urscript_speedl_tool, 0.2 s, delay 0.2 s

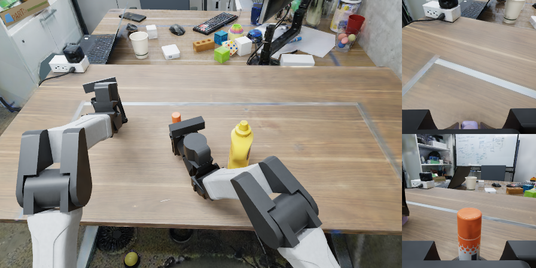R -82 612 578, -37 2 93, 93 1 37, 24. L -305 610 645, -35 48 81, 92 0 39, 31. Camera 638, -1 73 68, 100 1 0

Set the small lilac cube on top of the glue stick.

speedl(in_tool([0.000, 0.000, 0.000, 0.00, 0.00, 0.00]), a=5) # right
rq_move(255) # right
speedl(in_tool([0.002, 0.001, 0.000, 0.00, 0.00, 0.00]), a=5) # left
rq_move(215) # left
